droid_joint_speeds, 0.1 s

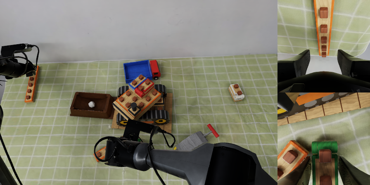R joints 67 123 -82 -26 56 104, 229 52 20, 32 -10 -94, -29 -96 0, 40. L joints 27 134 -109 -15 43 25, 533 509 67, 49 7 -87, -14 99 0, 54. Camera 13 -3 711, 54 5 -84, 1 -100 -5

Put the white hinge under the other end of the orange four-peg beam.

[0.00, -0.01, 0.00, 0.00, 0.00, 0.00, 0.54, 0.00, 0.00, 0.00, 0.00, 0.00, 0.00, 0.45]
